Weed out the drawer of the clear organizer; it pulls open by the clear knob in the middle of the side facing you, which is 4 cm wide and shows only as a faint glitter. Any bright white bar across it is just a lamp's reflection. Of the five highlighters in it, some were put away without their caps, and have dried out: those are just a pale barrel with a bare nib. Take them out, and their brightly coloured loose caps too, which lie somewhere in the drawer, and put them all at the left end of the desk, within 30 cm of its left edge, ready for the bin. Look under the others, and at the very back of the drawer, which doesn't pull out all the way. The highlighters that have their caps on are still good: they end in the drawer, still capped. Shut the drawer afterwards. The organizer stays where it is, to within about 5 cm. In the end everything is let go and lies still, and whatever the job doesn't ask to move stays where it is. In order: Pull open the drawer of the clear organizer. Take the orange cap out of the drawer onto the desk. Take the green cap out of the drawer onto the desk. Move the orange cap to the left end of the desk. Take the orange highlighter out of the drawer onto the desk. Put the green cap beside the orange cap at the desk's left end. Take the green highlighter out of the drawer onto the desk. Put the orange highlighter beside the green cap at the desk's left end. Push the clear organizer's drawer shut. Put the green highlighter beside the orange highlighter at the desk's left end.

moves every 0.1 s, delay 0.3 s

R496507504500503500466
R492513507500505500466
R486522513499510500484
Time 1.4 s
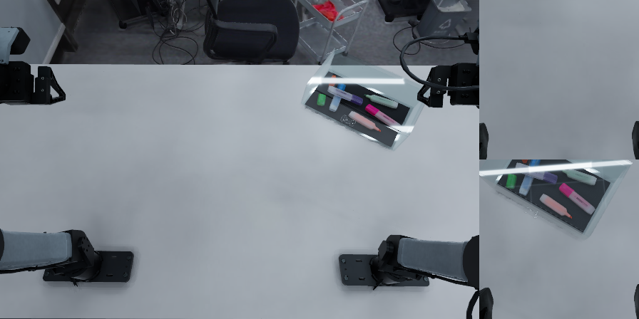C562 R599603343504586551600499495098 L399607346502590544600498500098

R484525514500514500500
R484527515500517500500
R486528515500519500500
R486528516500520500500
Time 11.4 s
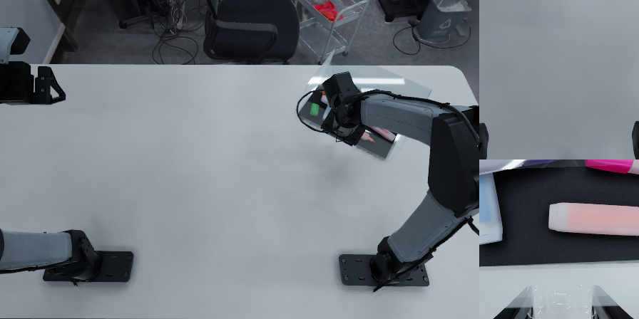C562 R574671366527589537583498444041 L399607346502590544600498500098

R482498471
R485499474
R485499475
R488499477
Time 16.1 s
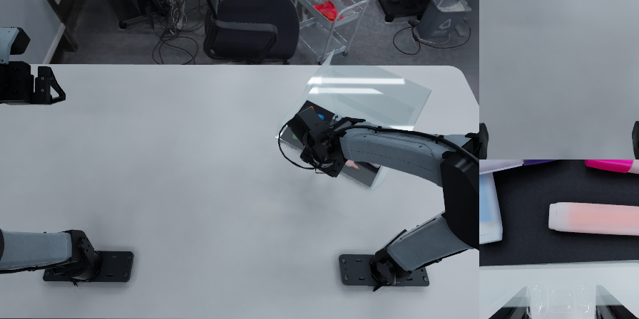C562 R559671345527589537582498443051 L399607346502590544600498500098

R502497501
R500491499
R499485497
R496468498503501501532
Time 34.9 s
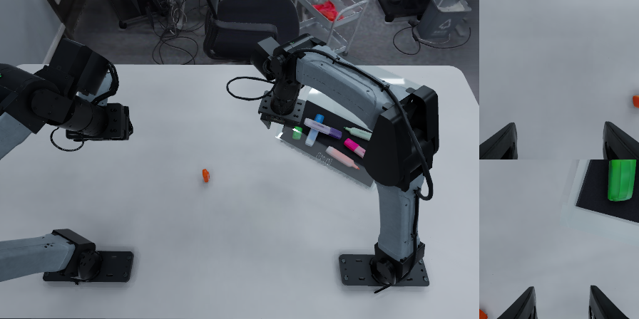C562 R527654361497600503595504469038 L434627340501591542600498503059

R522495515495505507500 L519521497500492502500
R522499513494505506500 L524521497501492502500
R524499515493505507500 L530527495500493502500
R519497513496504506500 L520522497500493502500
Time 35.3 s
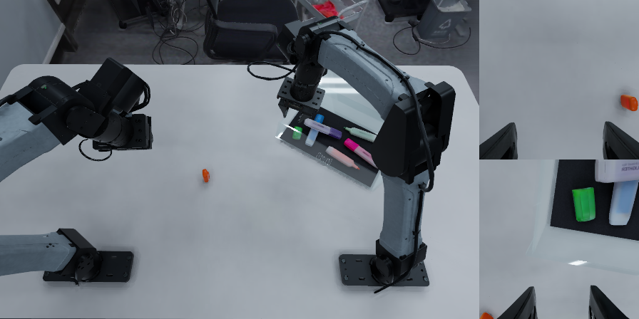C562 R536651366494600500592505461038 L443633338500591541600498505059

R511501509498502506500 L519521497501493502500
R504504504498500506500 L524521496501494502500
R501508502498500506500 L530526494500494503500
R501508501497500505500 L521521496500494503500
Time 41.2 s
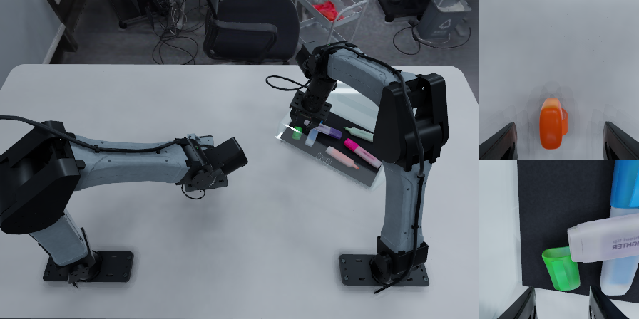C562 R545671372487599494590510457037 L477675335495591541599499514059

R500522490496499498500 L495506501
R499521490496499498500 L495505501
R499518490496499498500 L496505502
R499517490496499498500 L496505502
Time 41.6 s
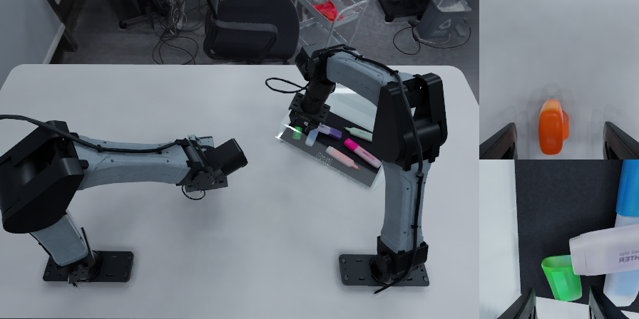C562 R545673372487599495590510457037 L477676335494591541599500514059

R499515490496499498500 L496504502
R499515490496499498500 L496504501
R499515490496499498500 L496504501
R499515490496499498500 L496504501
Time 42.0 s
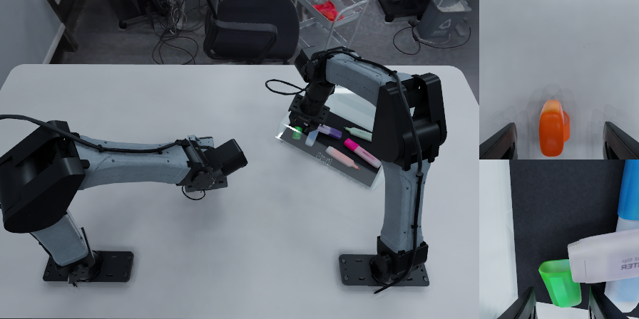C562 R545674372487599494590510457037 L477676335494591541599500514059

R499515490496499498500 L496504501
R499512492497499499500 L496504501
R499506496 L496503501
R499502499 L498502501
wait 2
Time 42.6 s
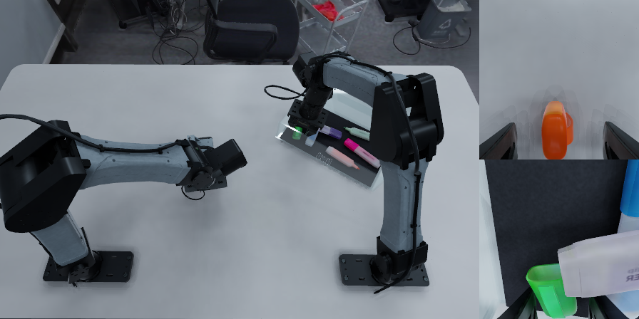C562 R545678370488599491590507458037 L476677335494591540599500515059

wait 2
R500500499500500500475 L500500500500500500460
R500500499500500500475 L500500500500500500460
R500500499500500500487 L500500500500500500470
R500500499500500500487 L500500500500500500488
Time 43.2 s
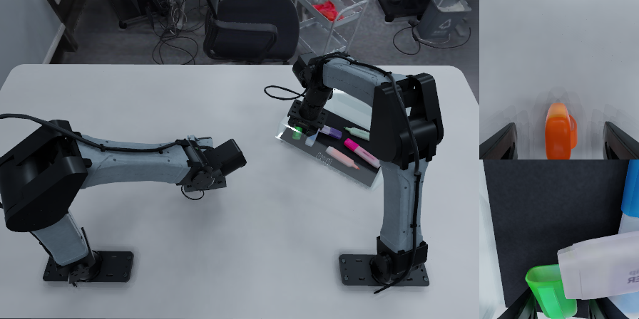C562 R545678370488599491590507458025 L476677335493591540599501514038

R500500499500500500487 L500500500500500500491
L500500500500500500491
L500500500500500500491
R500495499 L500494500
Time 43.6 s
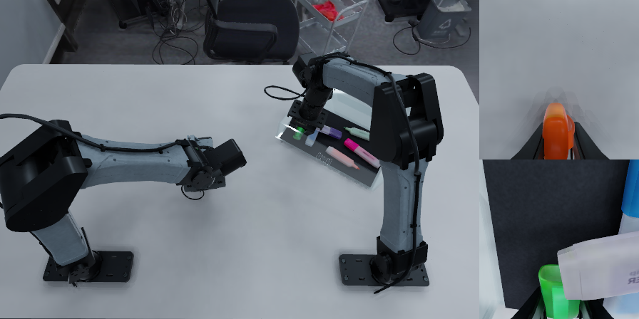C562 R545678370488599491590507458025 L476677335493591540599501514017

R500490500 L499488500
R501475500 L491474503500499500490
R501460503 L485461506501498499490
R500448508504500502490 L481455513503496496490
R498442514508500503490 L480455516505495493490
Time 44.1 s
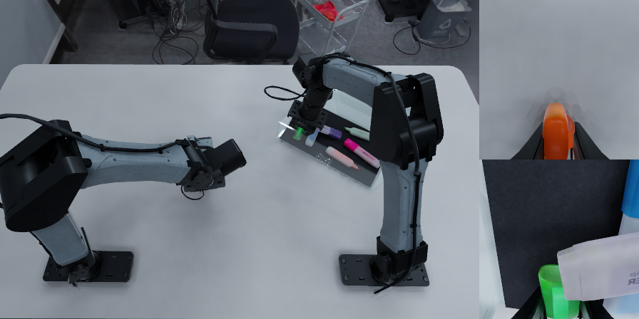C562 R545678369488599490590506458025 L475677334491592539599503514017

R499440512509500503490 L476460516504495494490
R495442509509499503490 L469470514503495496490
R491446506509498503490 L464479512501495497490
R487450502508498503490 L461486509500496498490
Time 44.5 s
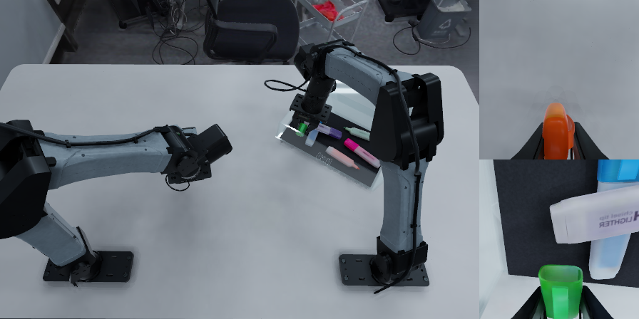C562 R545667368490599486591504458025 L464667338488591539598504521017

R489460502507498503490 L474490504
R481468497507498503490 L474491504501499499490
R474474491506497503490 L470492506501498498490
R465476485505496502490 L463492509501496498490
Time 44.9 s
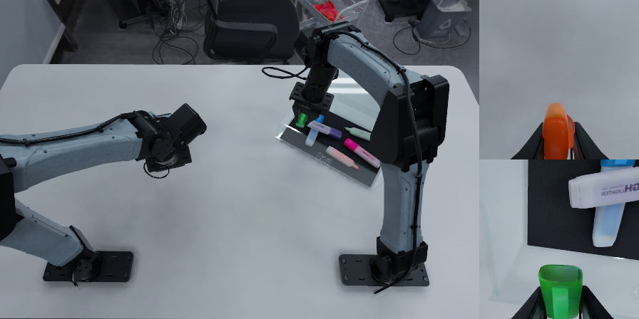C562 R542658368489599489592505460025 L451663343486591538596503529017

R473477489505498502490 L475491507502498498490
R473478489505499502490 L475492507502498498490
R472479489505499503490 L471493509502498498490
R465480486505498503490 L463492511502496498490
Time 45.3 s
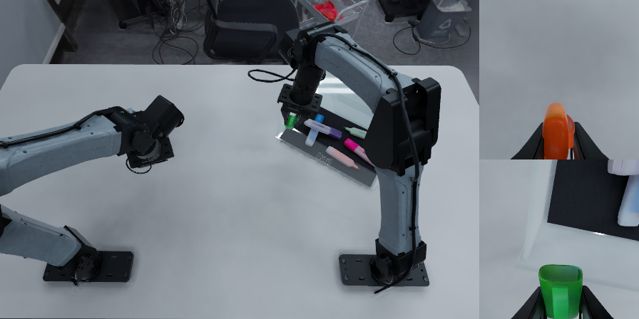C562 R534657364490599488594506466025 L441663345483592537594503534017

R472480489505499503490 L475492507502499498490
R471481490504499503490 L475492507502499498490
R469483491504499503490 L472493508502499498490
R462485488504498503490 L464493511502497498490
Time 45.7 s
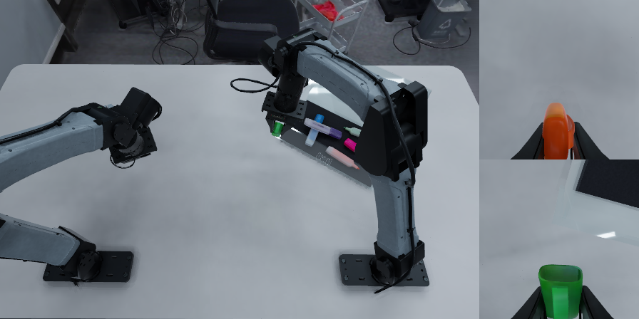C562 R523657357491599487596505472025 L428663349481592535591504541017

R471491490 L475492507
R473500490501499500490 L476492508502500498490
R472506490500499500490 L473492509502499498490
R467509487500498500490 L465492512502497498490
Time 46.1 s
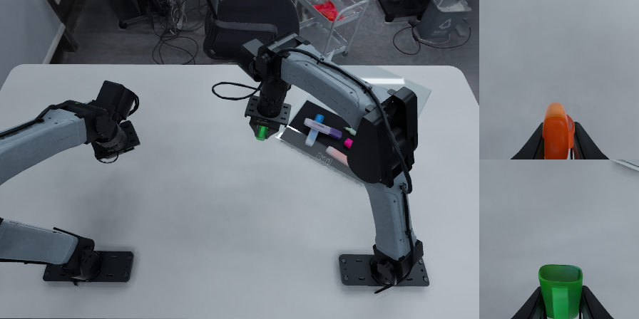C562 R513654353490599490597508477025 L418663351479592534589503546017

R474505490 L476493510502499499490
R473507492501500501490 L477493512503499499490
R471509494502500502490 L473493515503499498490
R465514491502498502490 L465492517503497498490
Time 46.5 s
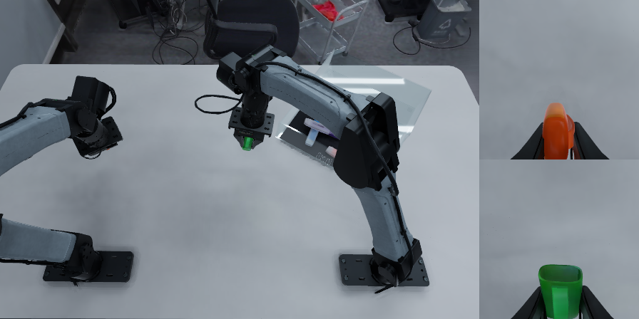C562 R503659346492599487598505482025 L405663353477592532586503551017

R473510492 L476490517503499499490
R473510493501499501490 L476488520504499499490
R470510494502499502490 L472488522504499499490
R465514491502498502490 L463488523504497499490
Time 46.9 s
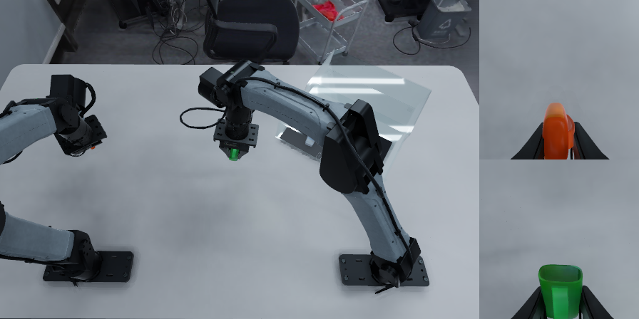C562 R495664343493599487599505485025 L396664355476592530583503556017

R473511491 L474488519504499499490
R476511494501500502490 L474488520505499499490
R478510497501501502490 L470488521505498499490
R475513497501500502490 L462488523505496500490
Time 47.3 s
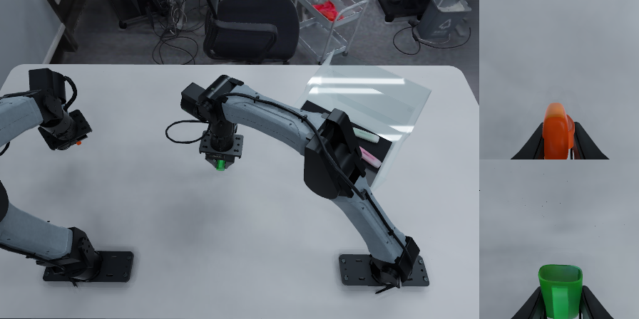C562 R487670338494599487599505490025 L385665358475593528580503560017

R480510497 L472488519504498500490
R486508498 L473488520504498500490
R491506502502502502490 L469489521504498500490
R492507504502502503490 L461490522504496500490
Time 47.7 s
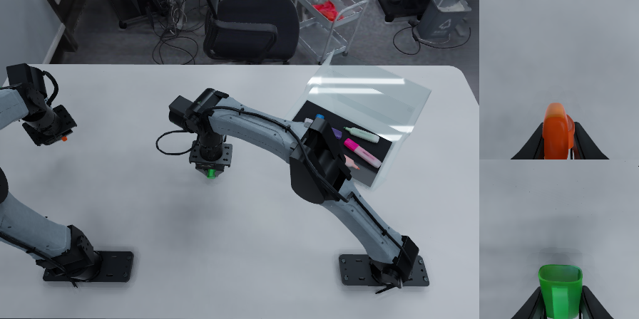C562 R480676335494599487600505492025 L374665361474593527576503565017

R497507501 L472491517504498500490
R500505499 L473495518504498500490
R499502501 L470498520504497500490
R499501501 L463502522504496500490
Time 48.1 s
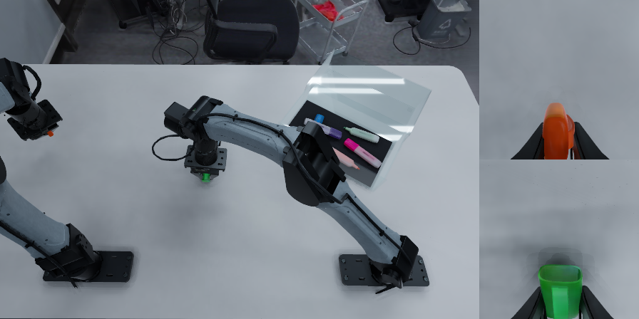C562 R477679335493599488600507493025 L362665365472592526573503569017

L474498517504497500490
L480500517504499500490
L482500518505499501490
L481503518505499501490
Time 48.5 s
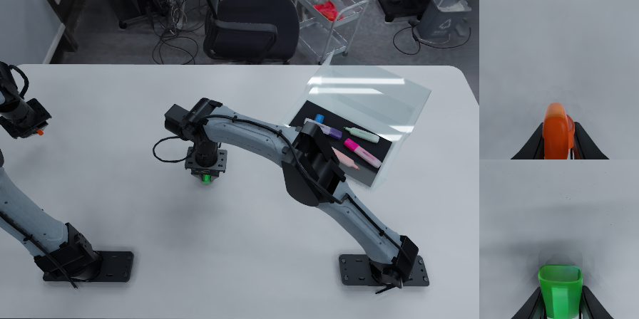C562 R477680335493599488600506493025 L352669368471593524569503572017

L484503514503499500490
L488499514504500500490
L490497515504500501490
L493497514504500501490
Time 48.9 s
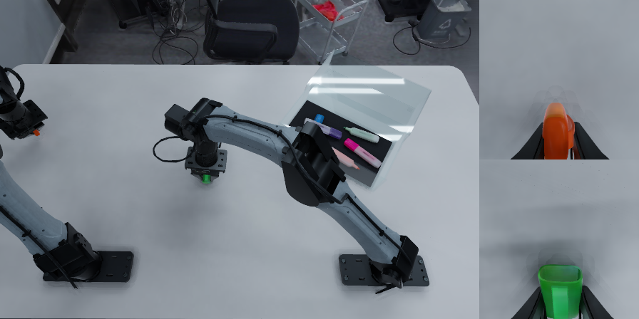C562 R477680335493599488599506492025 L346674370471593523567503574017

L494498513504500501490
L494498512504500501490
L494498511504500500490
L495497510504500500490
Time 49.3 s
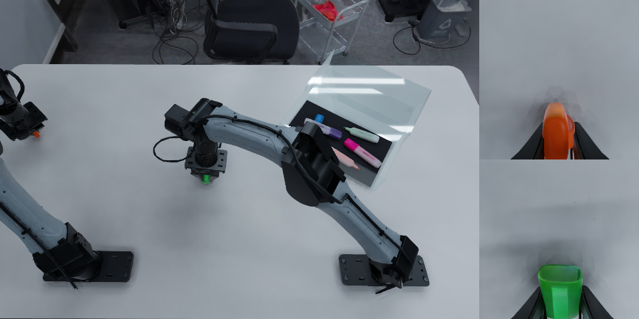C562 R477680335493599488599506492025 L345676371470593523567503574017

L496497510504501500490
L497498509
L499498508
L499498507
